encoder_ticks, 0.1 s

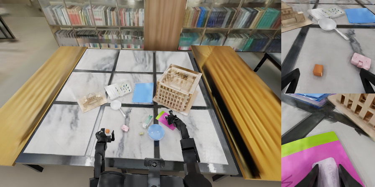R joints -44 13 16 -40 -15 31 21, 676 -177 22, 74 44 -52, 52 -85 2, 30. L joints -3 -20 17 111 26 -7 -44, 432 357 133, 93 -1 -36, 0 -100 2, 99. Camera -107 51 1182, 68 3 -73, 5 -100 0
1547,2194,2236,1596,1883,2396,2285,30,2014,1818,2242,3313,2346,1968,1544,99

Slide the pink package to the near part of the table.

1612,2222,2217,1520,1859,2404,2316,30,2014,1818,2242,3313,2346,1968,1544,99
